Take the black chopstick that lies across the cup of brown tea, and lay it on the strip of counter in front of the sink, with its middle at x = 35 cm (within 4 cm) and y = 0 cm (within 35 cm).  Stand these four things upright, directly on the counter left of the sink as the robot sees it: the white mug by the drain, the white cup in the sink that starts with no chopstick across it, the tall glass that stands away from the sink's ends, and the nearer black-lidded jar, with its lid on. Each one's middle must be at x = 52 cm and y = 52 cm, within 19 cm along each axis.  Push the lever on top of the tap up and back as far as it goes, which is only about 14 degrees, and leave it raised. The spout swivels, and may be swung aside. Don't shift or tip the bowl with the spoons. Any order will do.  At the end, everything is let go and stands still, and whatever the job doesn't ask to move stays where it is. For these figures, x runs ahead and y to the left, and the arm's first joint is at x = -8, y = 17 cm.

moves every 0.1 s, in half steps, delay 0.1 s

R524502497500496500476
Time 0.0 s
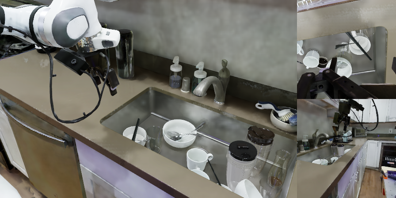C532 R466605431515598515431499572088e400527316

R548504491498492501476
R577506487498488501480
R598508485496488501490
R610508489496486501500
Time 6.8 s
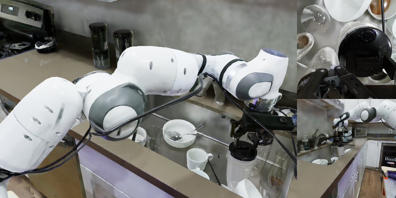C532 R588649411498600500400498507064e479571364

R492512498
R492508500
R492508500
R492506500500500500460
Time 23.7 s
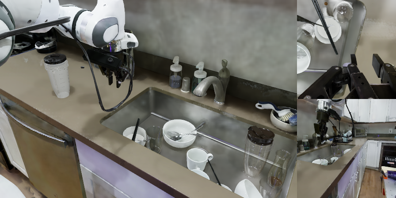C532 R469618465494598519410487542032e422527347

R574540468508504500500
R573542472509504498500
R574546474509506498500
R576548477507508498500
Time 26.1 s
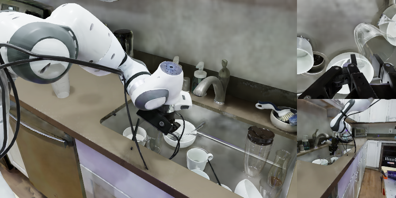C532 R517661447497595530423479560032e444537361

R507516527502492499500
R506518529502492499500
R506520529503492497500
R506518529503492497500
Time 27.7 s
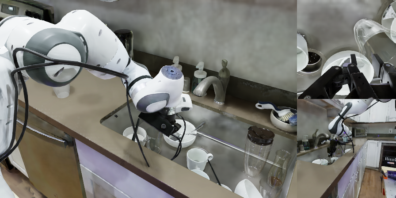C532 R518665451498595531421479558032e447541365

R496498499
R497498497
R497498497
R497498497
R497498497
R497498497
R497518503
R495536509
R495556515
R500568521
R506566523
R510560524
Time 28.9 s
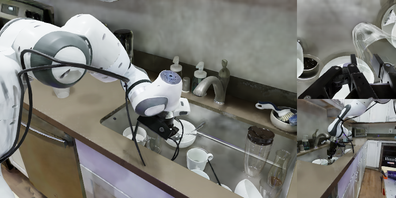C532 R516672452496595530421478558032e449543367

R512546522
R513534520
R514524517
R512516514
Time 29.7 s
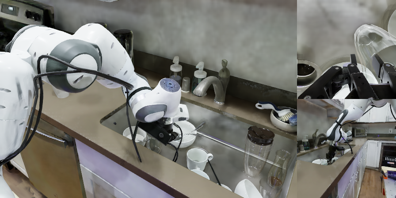C532 R516679454496595530421478558030e452547371

R510506509501500496472
R510506509501500496482
R508508507501500496491
R507508506501500496491
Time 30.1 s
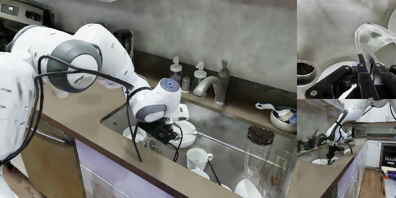C532 R517679455496595530421479558009e452547371

R505508504501500498491
R501508502
R500508500
R500508500
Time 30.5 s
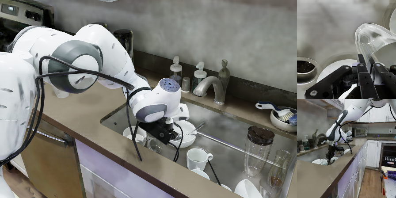C532 R518679456498595531421479558009e452548371

R501506498
R502484492
R506462485
R523430459
R538398434
R541386425
R531384424
R514400433
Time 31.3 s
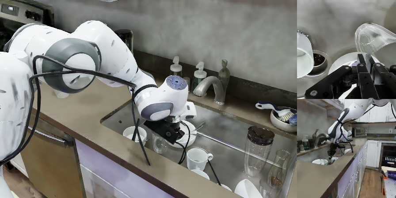C532 R525672450499595532421479558009e452545368

R501416442
R488438455495496503491
R483454466495496503491
R479462473495498503491
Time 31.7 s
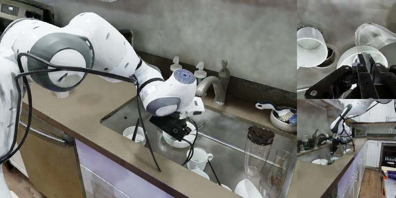C532 R529665445499595533421479558009e450542363

R480466475
R482466476
R482464478
R485464481
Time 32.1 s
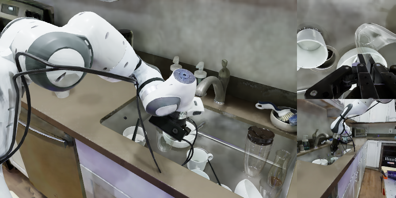C532 R528664444498595532421479557009e450541362

R489470486
R494480492
R497492497
hold
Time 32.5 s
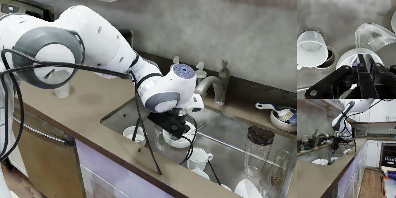C532 R526660442498595531421479557009e447538360

R503508505
R505508506
R507506506
R507506506
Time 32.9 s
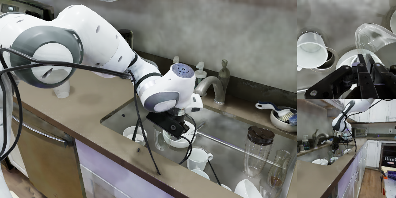C532 R525660441497595530421479558009e447538359

R507506506
R507504506
R508502507
R508500507
R508500507
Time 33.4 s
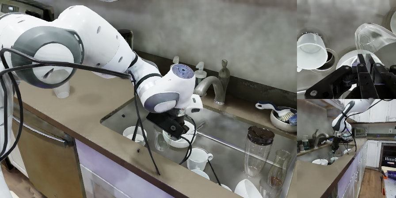C532 R525660441497595530421479558009e447538360

R505500504
R503500503
hold
hold
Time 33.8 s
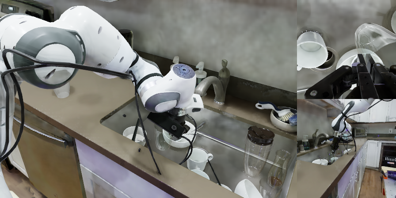C532 R526660442497595530421479558009e447539360

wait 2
R495484517
R490466535
R479448550
R468436557
R444422563
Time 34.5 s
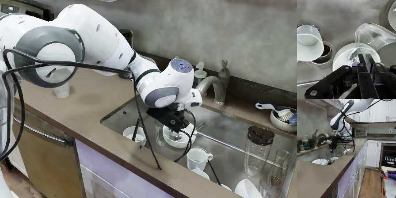C532 R526657448499595531421481558009e446538361

R423410563
R401406554
R384406547
R383420530
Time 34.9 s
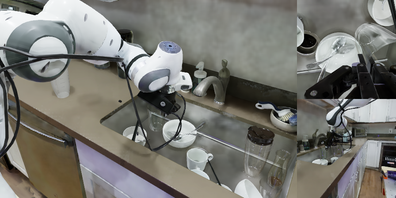C532 R517645459500595532421481558009e441536361

R387434514497498503491
R396448500
R398456493
R397458488
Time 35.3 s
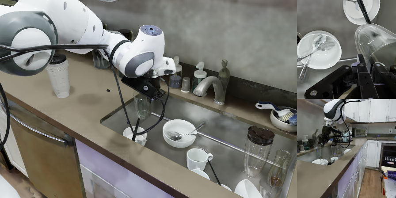C532 R502635467500595532420480557009e434532358

R395458488
R391458486
R392460485
R392460483
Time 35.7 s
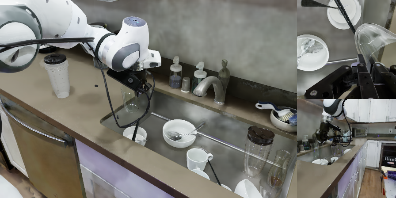C532 R489630469499595532420480557009e429530354

R393462481496500501491
R395464481
R395464481
R395466481
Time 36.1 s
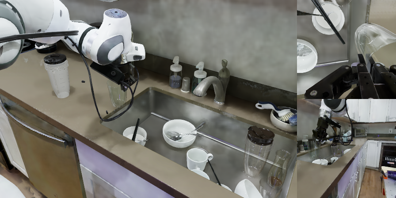C532 R475624472500595532420480557009e423528349

R397468480
R399470481
R399474481
R399476481
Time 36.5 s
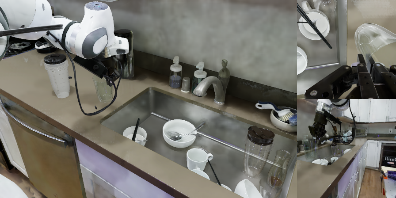C532 R460619473499595532421480557009e419526345

R399478481494500498491
R399484481
R399488481
R402492479
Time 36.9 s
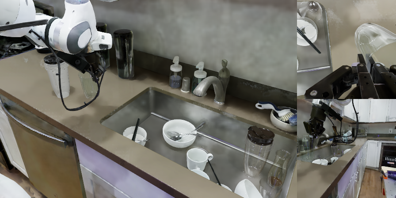C532 R445616475499595532420480557009e415526342

R404498480
R406504478
R409518477
R411528478
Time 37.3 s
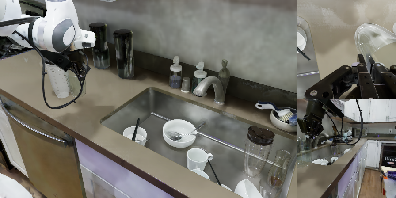C532 R430615476499595532420480557009e412525341

R417542477
R430548481
R451542483
R469546486
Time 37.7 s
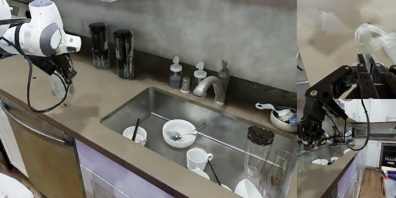C532 R417620474499595530420481558009e411525341

R482546490
R490546493
R492542493
R493530494
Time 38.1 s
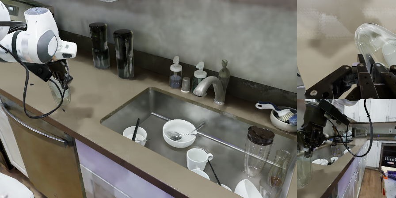C532 R414626474499595530421481558009e411526342

R495526494
R497524495
R498526493
R498528493
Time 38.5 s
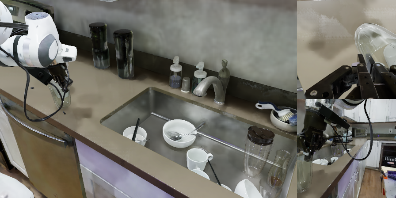C532 R413629474499595530421481558009e411526343

R498528491
R498524493
R498516493
R498512493
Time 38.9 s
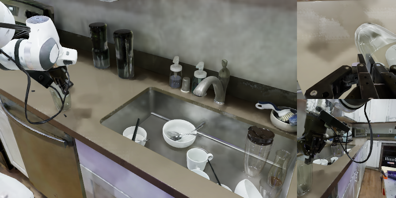C532 R413632474499595530421481558009e412526345

R498508491
R498506491
R498506491
R500506492
R502506492
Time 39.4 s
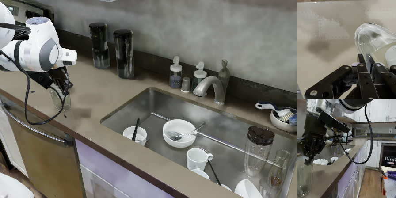C532 R413632474499595530420481558009e412526345

R505506491
R505506491
R505506491
R505506491
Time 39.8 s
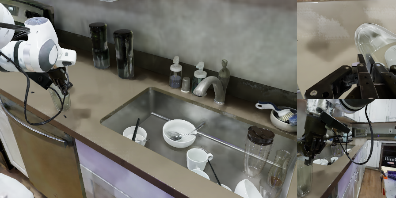C532 R413632474500595531420481557009e411526345

R504506493
R502506494
R501506496
R501506496
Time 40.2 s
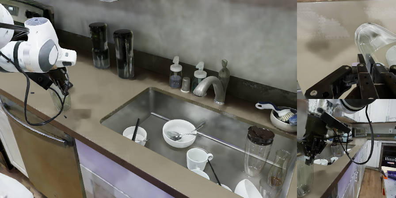C532 R413632473500595531420481558009e411526344

R501506496
R501506496
R501506496
R501506496
R501506496
R501506496
R501506496
R501506496498500499521
R501506496498500499521
R501504496498500499521
R496494505500500500511
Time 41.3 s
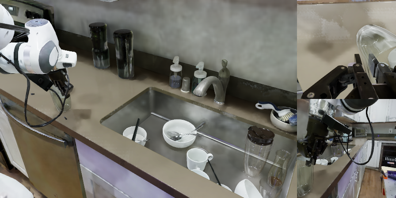C532 R414634472500596529420483558024e411526344

R494486513
R494486513
R496486513
R497488512
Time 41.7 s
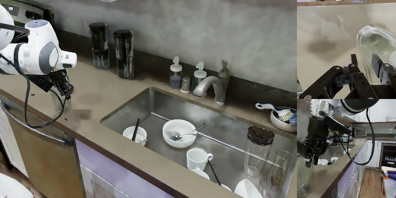C532 R414634472501596529420483558030e411526344

R498492508
R497498503
hold
hold
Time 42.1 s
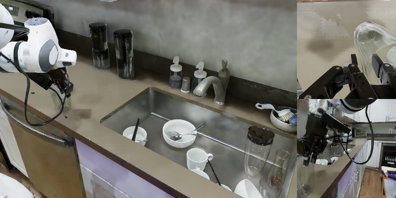C532 R413632473501595530420482558030e411526344

R498480491
R498456485
R503430476
R508412465
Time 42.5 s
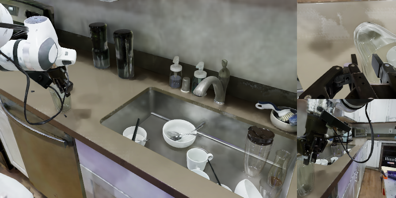C532 R413630473501596529420483558030e411526343

R529414452499498502500
R546422445497498503500
R563444442494496505500
R573462443494496505500
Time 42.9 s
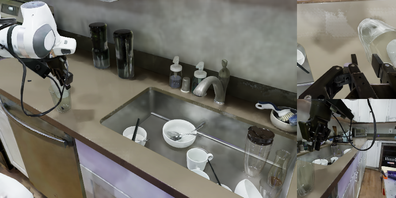C532 R418619467502596527421485559030e408525335

R577474446494494507500
R581488447494494507500
R582496449494496507500
R581502451496496507500
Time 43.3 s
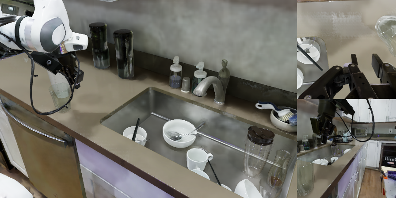C532 R431615460502597523421487560030e408525331

R581508453496496507500
R578514454496494507500
R578518454496494507500
R578524456494494507500
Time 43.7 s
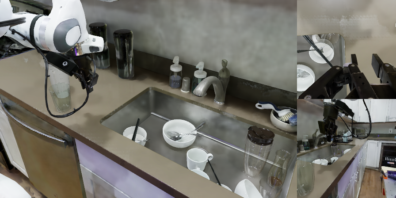C532 R444616454501598519421489561030e409525330

R578528461491494508500
R580532463489494507500
R582534468489494507500
R586532471490494505500
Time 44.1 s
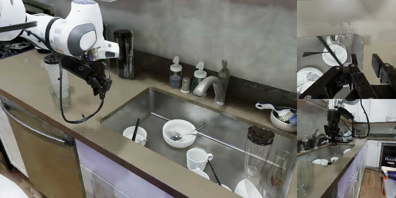C532 R457620447499599513421491561030e412525332

R589532474491494503500
R589534474491494503500
R589534474491494503500
R588536476491494503500
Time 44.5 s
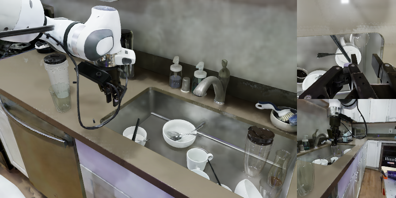C532 R469625443497600508421493561030e416525336

R590536477491494503500
R590536477491494503500
R590536477491494503500
R590536477491494503500
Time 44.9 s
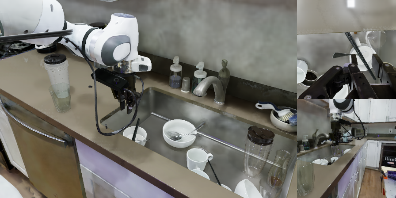C532 R482630438496600502421496561030e421526341

R590536477491494503500
R590536477491494503500
R590536477491494503500
R590536477490494505500
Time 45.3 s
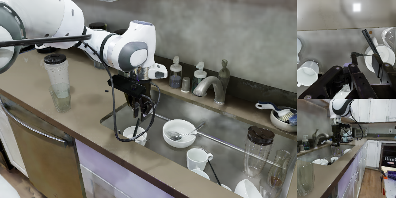C532 R495636433496600497421498562030e428528347

R590538477490494505500
R592540477488494505500
R592540477488492505500
R592542477486492504500
